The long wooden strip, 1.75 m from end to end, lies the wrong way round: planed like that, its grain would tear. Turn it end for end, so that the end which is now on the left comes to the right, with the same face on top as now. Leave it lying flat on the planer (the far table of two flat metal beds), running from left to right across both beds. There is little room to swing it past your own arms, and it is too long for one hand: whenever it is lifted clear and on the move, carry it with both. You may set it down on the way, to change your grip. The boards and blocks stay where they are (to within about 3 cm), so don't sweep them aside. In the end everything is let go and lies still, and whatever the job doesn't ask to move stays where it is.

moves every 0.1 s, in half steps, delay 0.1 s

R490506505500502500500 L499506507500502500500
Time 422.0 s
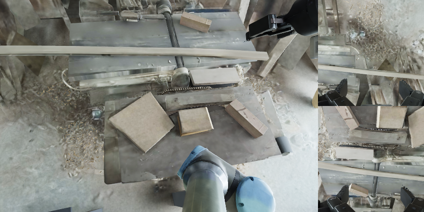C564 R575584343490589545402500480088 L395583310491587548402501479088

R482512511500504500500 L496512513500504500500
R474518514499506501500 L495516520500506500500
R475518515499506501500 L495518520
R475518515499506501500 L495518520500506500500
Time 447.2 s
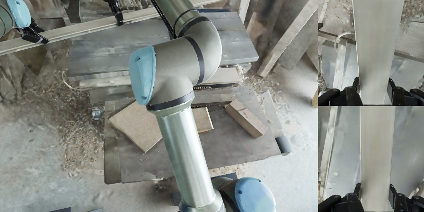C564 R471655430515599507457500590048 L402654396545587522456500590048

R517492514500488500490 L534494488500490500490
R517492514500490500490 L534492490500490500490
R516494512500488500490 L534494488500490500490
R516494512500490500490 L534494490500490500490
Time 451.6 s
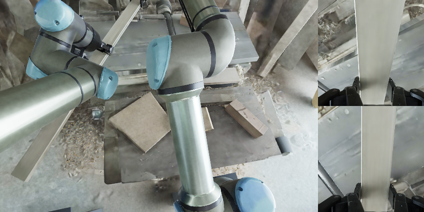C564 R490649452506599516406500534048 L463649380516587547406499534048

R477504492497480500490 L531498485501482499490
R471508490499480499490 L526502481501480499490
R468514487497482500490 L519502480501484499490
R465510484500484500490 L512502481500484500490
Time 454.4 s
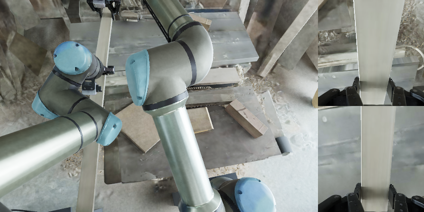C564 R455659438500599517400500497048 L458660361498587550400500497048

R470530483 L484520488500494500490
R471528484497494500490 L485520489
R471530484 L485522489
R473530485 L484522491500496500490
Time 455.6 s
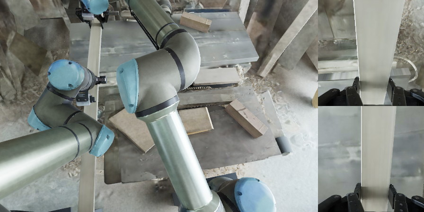C564 R442670432498599517400500490048 L449670356495587550401500490048

R478534488499496499490 L486530492
R477536487 L486530492499498501490
R476536488 L486528492
R476536488 L486528492500496500490
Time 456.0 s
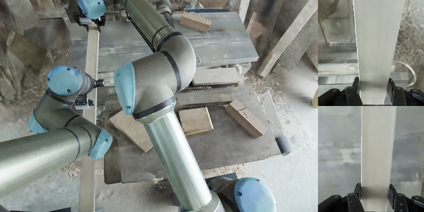C564 R439675431498599517401500489048 L447675355494587549401500489048

R476534488497496500490 L486528492
R478534488 L486528492
R478536488 L486530492499498501490
R483538489 L488532492
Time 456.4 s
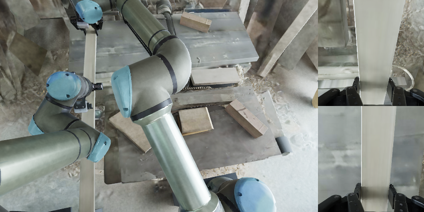C564 R435679430498599516401500488048 L444679353494587550401500488048

R483540489 L490534493
R484538491500498500490 L491532495500498500490
R484536491 L491528495
R486534492 L491526495
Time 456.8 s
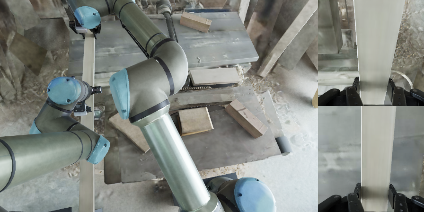C564 R432684429498599517401500487048 L443684353493587549401499486048

R488532492 L491524495
R488530492499498499490 L493522496
R488526492 L496520496
R490526493 L496518496
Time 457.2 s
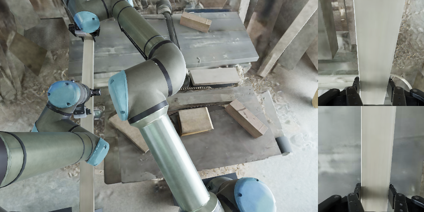C564 R431688428498599517401500487048 L441688352493587550401500486048

R491524492 L496516496500498500490
R493522493 L496516496
R494522495 L497516497
R497524494 L500516497
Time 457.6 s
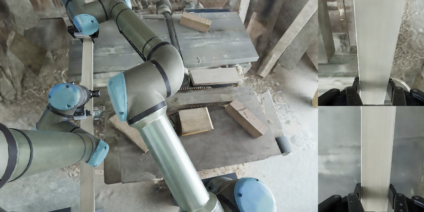C564 R430690428498599517401500486048 L440690352492586550401500485048

R497522494 L500514497
R497520494 L500512497
R497520494 L500512497
R497520494 L500510497
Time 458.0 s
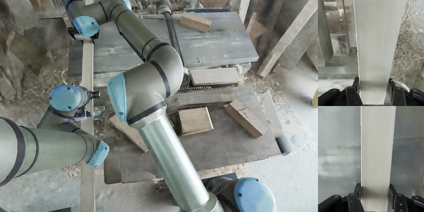C564 R430692428498599517401500486048 L440692352492586550401500485048

R497518494 L500510497
R496516496 L499508499
R497516494 L499508499
R497516494 L499508499
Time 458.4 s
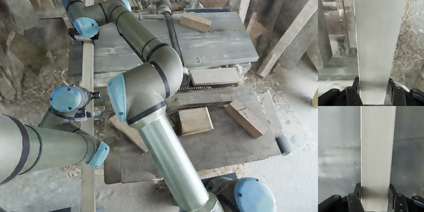C564 R429693428498599517401500486048 L440693352492586550401500485048

R498516496 L500508497
R498512496 L501508499
R497514494 L500508497
R497516494 L500510497
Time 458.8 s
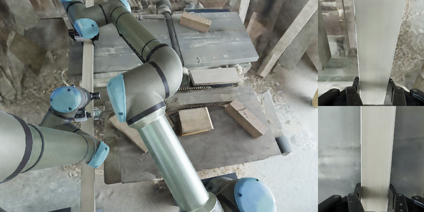C564 R429694428498599517401500486048 L440694352492586550401500485048

R497516494 L500510497
R497516494 L500510497
R497516494 L500508497
R497514494 L500506497
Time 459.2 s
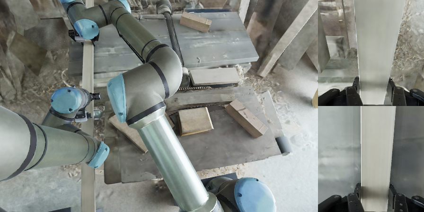C564 R429695428498599517401500486048 L440695352492586550401500485048

R498512496 L501504499
R498508496
R498508496
R498506496
R498506496
R497506497
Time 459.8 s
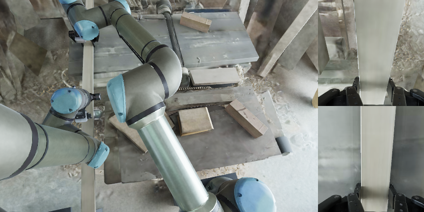C564 R429696427498599517401500486048 L440695351492587549401500485048

R499504499
R499504499
R500504497
R500504497
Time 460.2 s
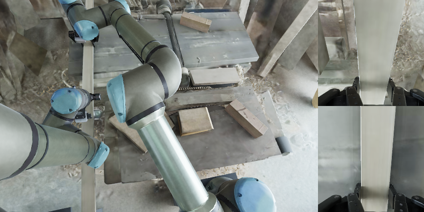C564 R429696427498599517401500486048 L440695351492587550401500485048

R500504497
R500504497
R500504497
R500504497
R500504497
R500504497
R500504497497498500540 L500500500500500500540
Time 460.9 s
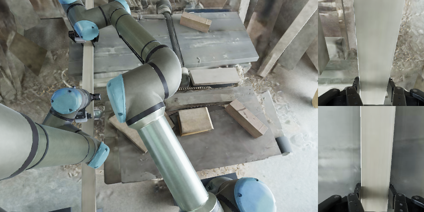C564 R429696427498599517401500486048 L440695351492587550401500485048

R500502497497498500540 L500500500500500500540
R500502497497498500540 L500498500500500500540
R503500503501500499533 L497498500500500500533
R507492496503500500520 L495490506499500499522
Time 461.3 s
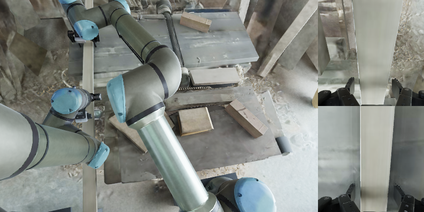C564 R429696427498599516401500485081 L440695351492587549401500485078

R509482487503500500507 L489482512496500499510
R511472480 L488474516
R509464484504500501500 L488472516496500496500
R511468483 L489472517
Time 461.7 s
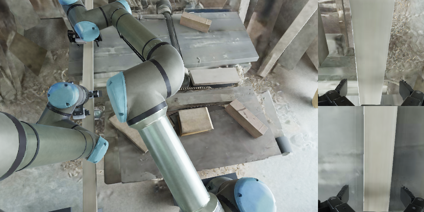C564 R430694424498599517401500485087 L438692353493588547401500485088

R511468483 L489472517496500496500
R513472480503500503500 L486476517496500496500
R518476481504500504500 L481478518494500495500
R520478478504498504500 L479480519496500493500
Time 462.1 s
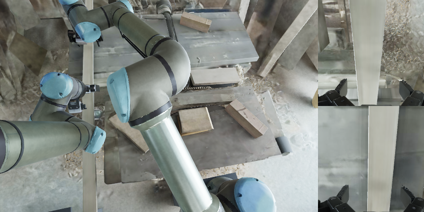C564 R433690420497598519401499485087 L436688356496589545401503485088

R522480482504498504500 L479480519497500494500
R522480479 L479480519497500494500
R522480482504500504500 L479480519497502494500
R521478481504500504500 L481478518496502493500
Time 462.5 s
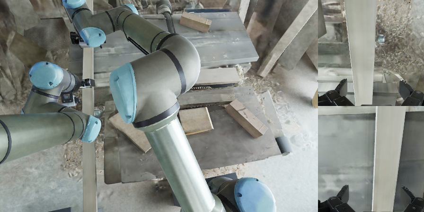C564 R436688416495598521401498485087 L432684360499590543401506486088

R522484482504500507500 L478482518496502493500
R523488481503498506500 L477486519496500493500
R523492481503498506500 L477490519496502493500
R525492479503498506500 L478490518496502493500
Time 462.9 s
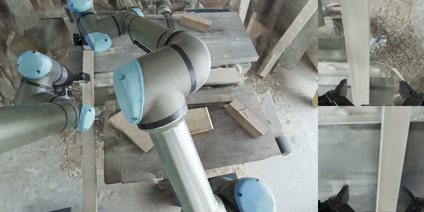C564 R440687412492597523401495484087 L429682363504591540401510486088

R523492481504500507500 L477490519496502493500
R525492479504500507500 L477490519496500493500
R523490481503500506500 L477492519496502493500
R523490481503498506500 L478492518496502493500
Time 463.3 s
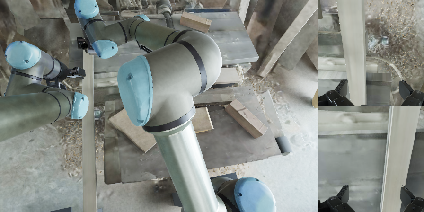C564 R445686408488596525402492484087 L425680366508592538402514487088

R521492481503498506500 L479494519496502493500
R519496477503498506500 L481496520496502493500
R519496477503500506500 L482498522494502495500
R519496477504500504500 L481498523494502495500
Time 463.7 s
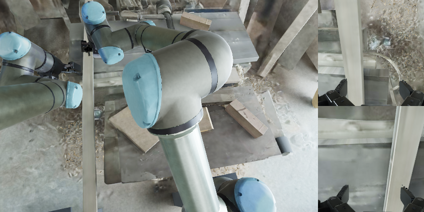C564 R448686404485595527402489483087 L421679370513593535402518488088

R519494477506500505500 L482496522494502495500
R518496475506500505500 L481498523496502493500
R519496474504500507500 L482498522496502493500
R518496475503500506500 L482498522494502495500
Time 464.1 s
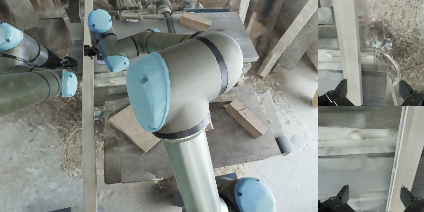C564 R451687399482594530402487482087 L418678374517593532403522489088

R515494475 L485498522493502496500
R510494474504500504500 L490500526493502496500
R509496473506500503500 L491502527493502496500
R507496469506500503500 L491502527494502497500
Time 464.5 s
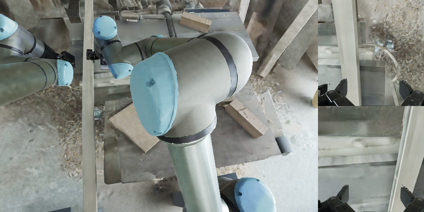C564 R454687394479593532403485482087 L416678379520594528403524489088

R506496470506500503500 L491502527494502497500
R506494470 L492502526494502497500
R507494471506500503500 L492500526494502497500
R503494470 L495502526
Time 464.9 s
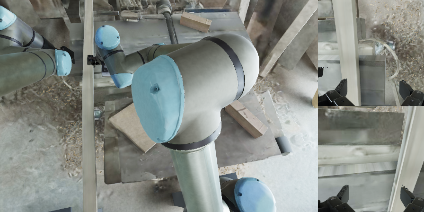C564 R455687388478591534403484482087 L415678383522595524404525490088

R500496470504500501500 L500504527494500500500
R496496469504500501500 L502506527494500500500
R496494469506502500500 L501506528493500502500
R496494469 L501506528
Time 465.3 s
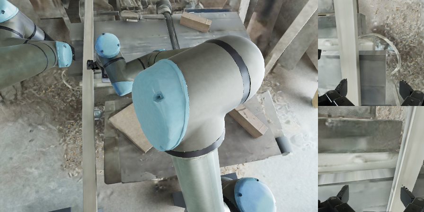C564 R455687382478590537403484482087 L415679388522595521404525489088

R496494469506502500500 L501506528494502503500
R498496470 L504506528
R496496469 L504506528493502502500
R495494470504500498500 L505506527
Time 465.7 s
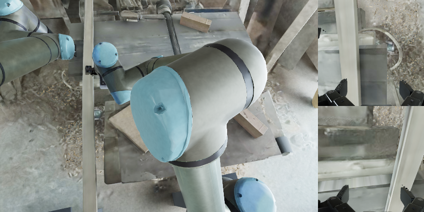C564 R455687376479590539403485482087 L416679393521596518403523490088

R490494469 L508506527494500503500
R489494471506502497500 L511508527496500504500
R489496471 L511508527495500506500
R489496471503502497500 L511508527496500504500
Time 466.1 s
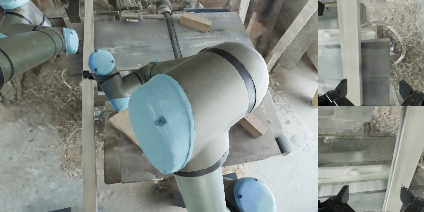C564 R453687370481589542402487483087 L417680398519597515403521489088

R489494471503500497500 L511508527496500504500
R489494471504500496500 L511508527496498504500
R489496471 L509508525495498506500
R488496472504502498500 L511508527496498507500
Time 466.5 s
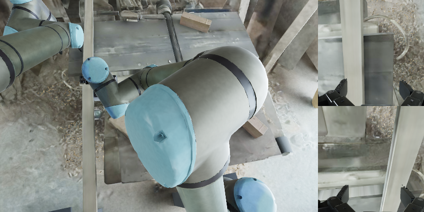C564 R452686365483589543402489483087 L419682403516598513402518488088

R486496471504502498500 L511510527497500506500
R486494471504502496500 L514510526497500506500
R486494471 L512510525497500506500
R485496472501500496500 L514508526496498507500
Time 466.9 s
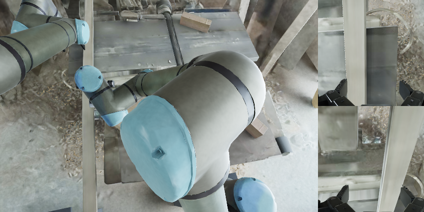C564 R449686359485588545402492484087 L421683408512599511402514488088

R485496472503500497500 L512510525496498507500
R486496471504500496500 L514510526496498507500
R486496474 L514510524497500506500
R486496474503502497500 L512508522497500506500
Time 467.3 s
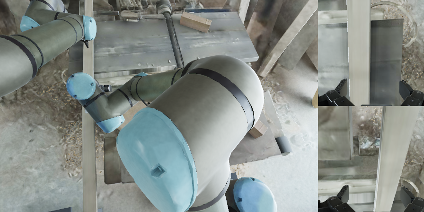C564 R447686354487587547402494483087 L424684413508599510401509487088

R488498478 L511508521497500506500
R489498479501502496500 L509506519497498506500
R491498483 L509506517
R491496483 L508506515499498504500
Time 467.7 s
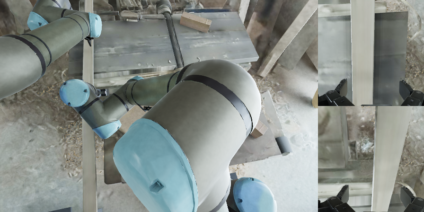C564 R445686350489587547401496484087 L426685416505600508401506486088

R492498485501500499500 L506506514
R491498486 L505506513499500504500
R492498488 L505506510
R494500489501500499500 L505506510497500503500
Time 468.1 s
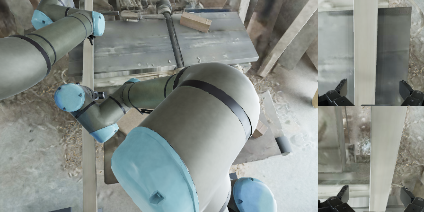C564 R444686347490587548401497485087 L427686418503600508401504486088

R495498490 L505504510
R495500490 L505504510
R496500493500500497500 L504504507499500501500
R496500493 L503504506499498504500
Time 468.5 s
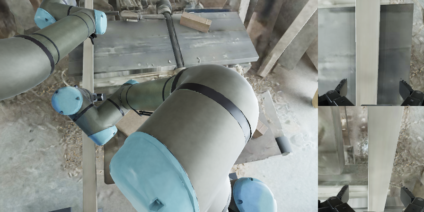C564 R443686345491587549401498485087 L427687420502600507401503486088

R497500494 L503502506
R497500494 L503502506
R497500494 L502502504
R496500496 L502504504
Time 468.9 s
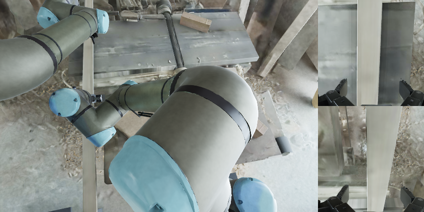C564 R443686344491587549401499485087 L428687421501600507401502485088

R496500496 L502504504
R497500497501502499500 L503504506
R496500496 L503502503499500501500
R496500496 L503502503
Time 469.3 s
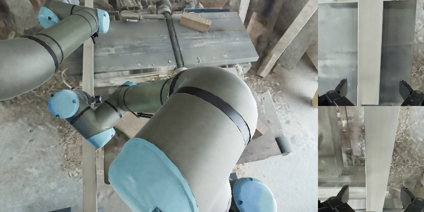C564 R442686343492587549401499485087 L428687422500600507401501485088

R496500496 L502502504
R498500496 L502504504
R498500496 L502504504499500501500
L501504501
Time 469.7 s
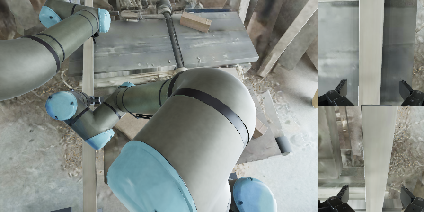C564 R442686342492587549401500485087 L429687422500600506401501485088

R497498497 L502502504
hold
hold
hold
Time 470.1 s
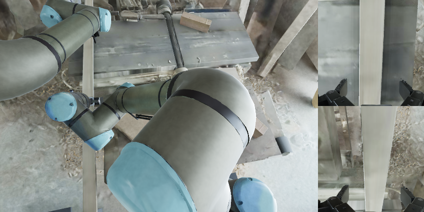C564 R442687342492587549401500485087 L429687423500600506401500485088

hold
R497506497 L501508499
R498512493 L501514499
R498516490 L501518499
R501518490 L501518499
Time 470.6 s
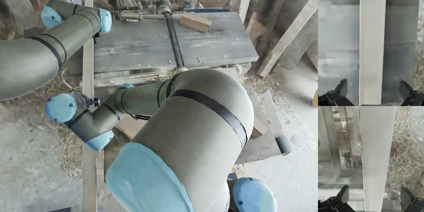C564 R441688341492587549401499485087 L429689423499600506401500485088

R500518492 L501516499
R500514492 L501512499
R500512494500502497500 L501512499499502501500
R500512497 L501512499
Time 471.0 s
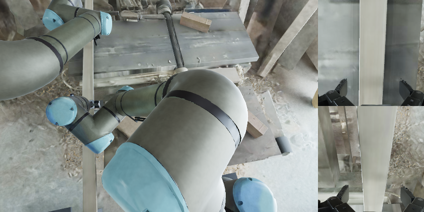C564 R441690340492587550401500486087 L429691423499600506401500485088

R501516499 L500514500
R500514500 L500510500
R500512500 L500510500
R501512499 L500508500
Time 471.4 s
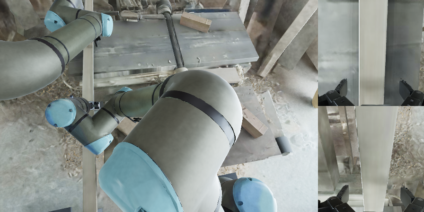C564 R441692340494587550401501486087 L430693423499600505401500486088

R500510500 L501510499
R501510499 L501510499
R501510499 L501508499
R500508500 L500508500
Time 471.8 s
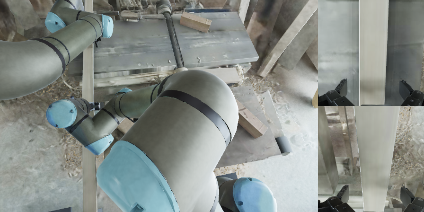C564 R441693340493587550401500486087 L430694423499600505401500486088

R500508497 L500506500
R499508499 L500508500
R499508499 L500506500
R500510500500502500500 L501508499
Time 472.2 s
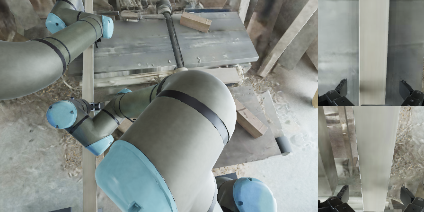C564 R441694339494587550401501486087 L430696423499600505401500486088

R500508500 L501506499
R500508500 L501508499
R500506500 L500506500
R500508500 L500508500500502500500
